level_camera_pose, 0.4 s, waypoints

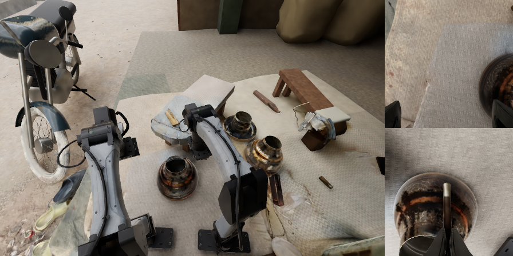R 34 587 376, 4 100 7, 35 5 -93, 6. L -260 537 352, -18 91 38, 93 3 36, 79. Camera 802, 0 74 67, 100 -1 0
R508647344504600507535505407006 L435634338482591538593503536079

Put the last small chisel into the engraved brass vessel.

R474645343485599496530500405000 L435634338482591538593503536080
